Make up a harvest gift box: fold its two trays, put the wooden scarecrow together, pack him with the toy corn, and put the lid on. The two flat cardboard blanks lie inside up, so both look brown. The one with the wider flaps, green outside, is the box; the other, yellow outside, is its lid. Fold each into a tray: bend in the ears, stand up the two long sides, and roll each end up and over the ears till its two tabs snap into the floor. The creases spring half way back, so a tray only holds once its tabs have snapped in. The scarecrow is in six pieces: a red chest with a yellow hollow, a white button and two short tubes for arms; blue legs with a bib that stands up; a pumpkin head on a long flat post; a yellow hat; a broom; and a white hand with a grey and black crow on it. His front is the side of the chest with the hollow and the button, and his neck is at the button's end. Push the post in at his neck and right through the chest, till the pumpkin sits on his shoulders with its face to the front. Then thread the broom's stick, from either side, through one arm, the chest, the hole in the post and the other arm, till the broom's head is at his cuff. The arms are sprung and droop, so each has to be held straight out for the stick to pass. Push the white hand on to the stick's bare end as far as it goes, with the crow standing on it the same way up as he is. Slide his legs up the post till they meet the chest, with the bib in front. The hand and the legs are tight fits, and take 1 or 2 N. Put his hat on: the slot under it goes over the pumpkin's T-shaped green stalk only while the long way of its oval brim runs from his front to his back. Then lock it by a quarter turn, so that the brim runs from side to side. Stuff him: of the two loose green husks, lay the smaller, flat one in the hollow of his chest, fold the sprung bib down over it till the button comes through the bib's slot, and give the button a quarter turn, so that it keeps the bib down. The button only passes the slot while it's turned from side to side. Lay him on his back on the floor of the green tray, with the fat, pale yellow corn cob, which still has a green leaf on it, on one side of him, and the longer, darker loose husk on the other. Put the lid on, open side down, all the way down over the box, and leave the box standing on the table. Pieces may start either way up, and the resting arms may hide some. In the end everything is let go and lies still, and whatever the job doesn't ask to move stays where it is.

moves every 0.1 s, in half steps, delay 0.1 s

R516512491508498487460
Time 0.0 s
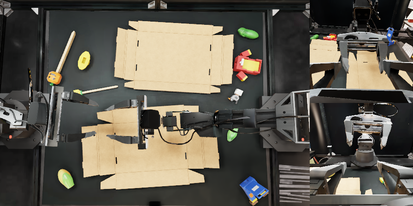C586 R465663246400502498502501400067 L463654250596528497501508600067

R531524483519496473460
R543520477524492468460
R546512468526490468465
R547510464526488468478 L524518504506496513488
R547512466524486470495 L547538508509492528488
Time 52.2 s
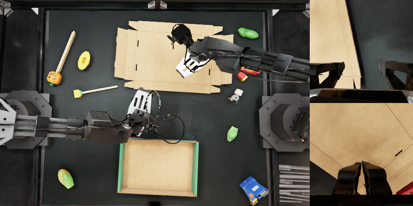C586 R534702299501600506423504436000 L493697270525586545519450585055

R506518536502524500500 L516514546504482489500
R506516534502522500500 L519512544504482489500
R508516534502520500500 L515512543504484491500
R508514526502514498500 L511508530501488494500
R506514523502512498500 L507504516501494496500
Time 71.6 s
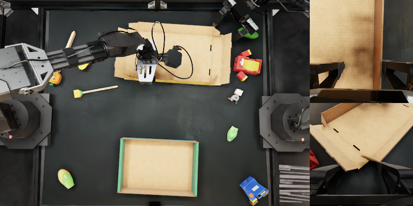C586 R559709325442566452567505426067 L497711291520596483505517598055

R468472476493494493500 L480534509499500506500
R464466483477498482500 L480534509499500506500
R458460482470496476500 L480534509499500506500
R453462488470496474500 L480534509497500508500
R449464489475498469500 L480534509499500508500
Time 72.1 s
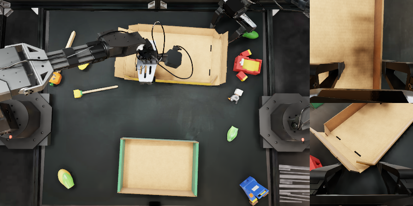C586 R556705324451566443562481424067 L497711291520596483505517598055

R443464488480496466500 L478534508499500508500
R445470488495494469500 L478534508499500506500
R449476489507490475500 L478534508499500506500
R459482489508490487500 L480534511499500506500
R461484489514488492500 L480534511499500506500
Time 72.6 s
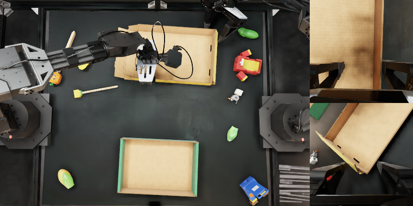C586 R551703324467572439553461424067 L497711291520596482505517598055

R461486489520488491500 L480534511499500506500
R461484489522488492500 L480534509499500506500
R463488489528486491500 L480534509499500506500
R461490489530486489500 L480534509499500506500
R461490489528488493500 L480534509499500506500
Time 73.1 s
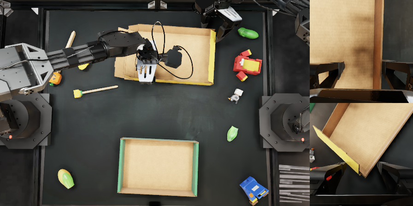C586 R549703324478583449552465422068 L497711291520596482505517598055

R464490487516490499500 L480534509499500506500
R466490488509492504500 L480534509499500506500
R466492488507494507500 L480534511499500506500
R466490488505494507500 L480534511499500506500
R464492487505494507500 L480534509499500506500
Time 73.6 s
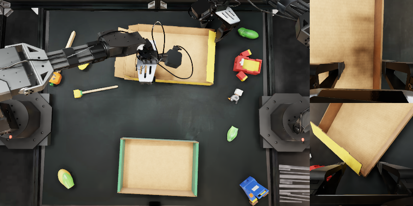C586 R549703325482586453552468421068 L497711291520596482505517598055

R466490488505494507500 L480534511499500506500
R464490487505494507500 L480534509499500506500
R466490488505494507500 L480534509499500506500
R490490490500492510500 L480534509499500506500
R510492490496492513500 L480534511499500506500
R512492490496492511500 L480534509499500506500
R510488490487494504500 L480534509499500506500
R504484487478492500500 L480534511497498506500
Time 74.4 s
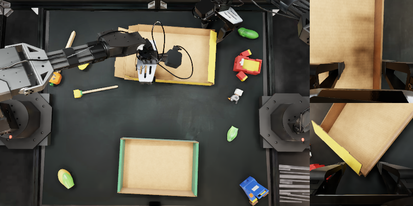C586 R551703324479583449556468423068 L497711291520596483505517598055

R497484485472494499500 L480534511497498506500
R488484486472496499500 L478534508499498508500
R480484488478500500500 L478534508499498508500
R473484489484502501500 L478534510499498508500
R468486488494500499500 L478534510497498508500
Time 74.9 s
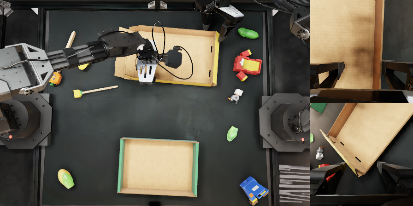C586 R551701323480573435553453430068 L497711291520596483505517598055

R461490489504498499500 L478534510497498508500
R463490489508496499500 L476536510499500508500
R459492491516494503500 L478534508497498508500
R459490491523492506500 L478534510497498508500
R465486492523492508500 L478534508499500508500
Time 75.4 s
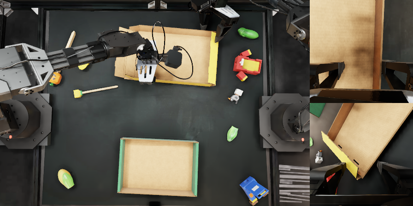C586 R548703323480577439550455426068 L497711291520596483505517598055

R469488492529492507500 L478532510499498508500
R473492493537492507500 L478534510497498508500
R475492491530490505500 L478534510497498508500
R481492493515492505500 L476534508497498508500
R485492491506494503500 L478534510497498508500
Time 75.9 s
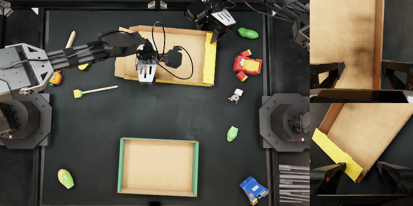C586 R545703323480586453553469421068 L497711291520596483505517598055

R485492491504494503500 L476534510499500508500
R485490493505494505500 L476534508497498508500
R487490492504494503500 L478534510497498508500
R487490494504494503500 L478534510499498508500
R487490492504494503500 L476534508497498508500
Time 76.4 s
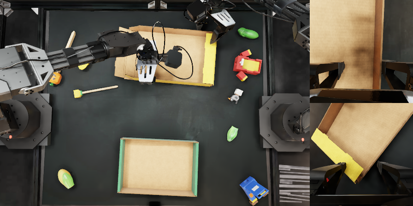C586 R545703323480586453553469421068 L497711291520596483505517598055

R487490492504494503500 L478534510497498508500
R488488488502496502500 L477534504499498508512
R491486484500498502500 L474534497497498508512
R490486486502498502500 L476534500499500508508
R500500500500500500500 L500500500500500500500
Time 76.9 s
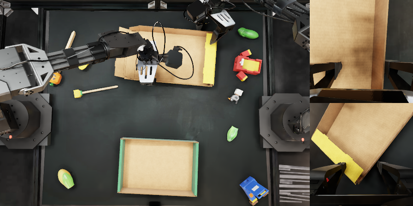C586 R545703323480586453552469421068 L498710290520596483504517599065

L500500500
L496502499
L494502499
L496498499
L496498499
R495492491504498503500 L491506496499502504500
R492486486506496503500 L487512496
R490486486508496503500 L482520497499502506500
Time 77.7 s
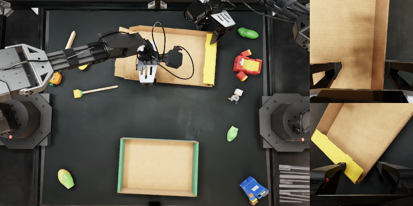C586 R545703322480586454552469420068 L497710290520597483503516599066

R488490488506494501500 L480524496499502508500
R489500492515500497500 L483522495497502508500
R489510494521506494500 L482520497497502506500
R494518497526518490500 L482522497497500506500
R504522503527528486500 L484522497497500506500
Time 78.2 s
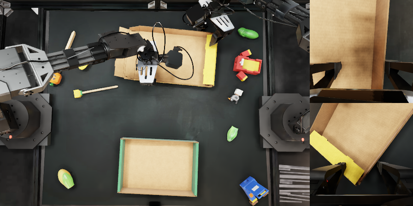C586 R544705321481591463546475415068 L497711290519597484504516599066

R515516507525536486500 L484522497497502506500
R521508508524538488500 L484520497497502506500
R525506507521540487500 L482522497497500506500
R528506505519540487500 L483522495497500506500
R528506503514540488500 L484520497497502506500
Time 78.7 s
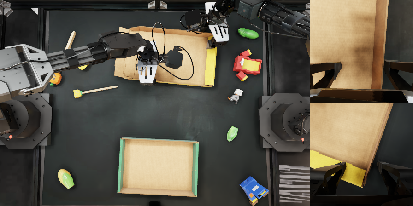C586 R547708322482597484514486402068 L497711290519597484504516599066

R526502503512540490500 L483522495497502506500
R526502503510542490500 L484520497497500506500
R526500501510542490500 L484520497497500506500
R524498500508542489500 L484520497497502506500
R523498498506542489500 L483522495497502506500
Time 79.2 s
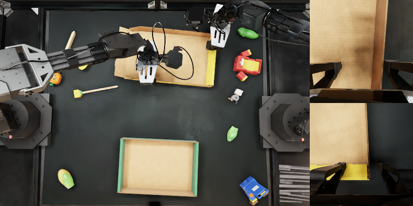C586 R550708322486599495478492403068 L497711290519597484504516599066

R523500498506542489500 L483522495497502506500
R521498496506540491500 L482522497497500506500
R521498496504540491500 L483522495497500506500
R519496495504542491500 L484520497497502506500
R519496495504542491500 L484520497497502506500
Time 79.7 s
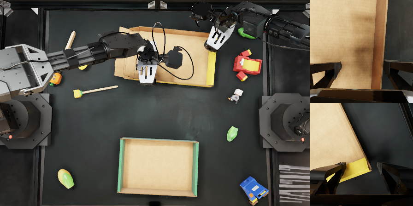C586 R554709321493600500444496417068 L497711290519597484504516599066

R516496493503542492500 L483522495497500506500
R512496492501542492500 L483522495497500506500
R508494489501542492500 L484520497497502506500
R504494489501542494487 L484520497497502506500
R498494487501542496487 L482522497497500506500
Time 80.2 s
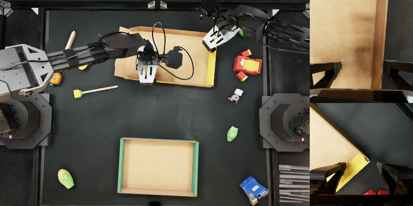C586 R556709319499600501418500443063 L497711290519597484504516599066

R496494489503542496478 L483522495497500506500
R495494491503542496485 L484520497497502506500
R495492493502542498478 L483522495497502506500
R497494493502542498484 L483522495497500506500
R501494494502544498477 L484520497497500506500
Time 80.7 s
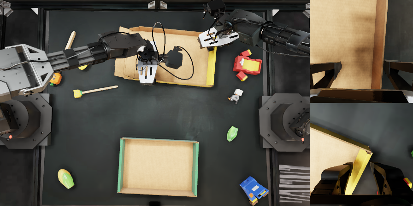C586 R554709315501600500403501476030 L497711290519597484504516599066

R505496497502546498484 L483520495497502506500
R504494499502540498478 L483522495497502508500
R502492500502536500484 L483520495497502506500
R502494500502520500489 L483522495497502506500
R500492502504508501492 L483522495497502506500
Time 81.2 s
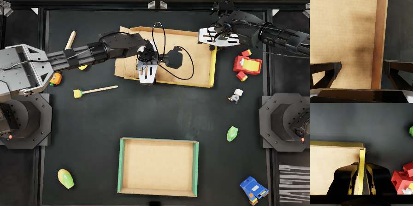C586 R554709314503600499400503506009 L497711290519597484504516599066

R500492502504500501493 L483520495497500506500
R500492502504498501493 L483520495497500506500
R500492502 L483522495497502508500
R500492502 L483520495497502506500
R499492504 L482522497497500508500
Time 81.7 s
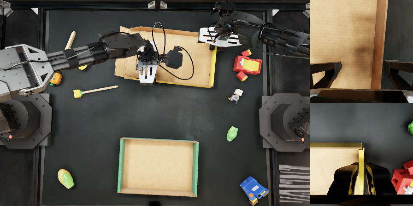C586 R554709314503600499400503508008 L497711290519597484504516599066

R499494504 L482522497497500506500
R499494504 L482522497497500506500
R499496504 L483522495497502506500
R499496504 L482522497497502506500
R499498504 L482522497497500506500
L482522497497500508500
L481522495497502508500
L482522497497500508500
L487506492497502504500
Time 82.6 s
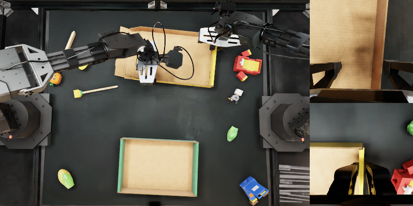C586 R554708314503600500400503507008 L497710290519597484503516599066

L494488489500502500500
L494460489
L494432489
R499502496 L500420490
R494502499498496502493 L483434481514498490500
R492502501498490502493 L459456468525494486500
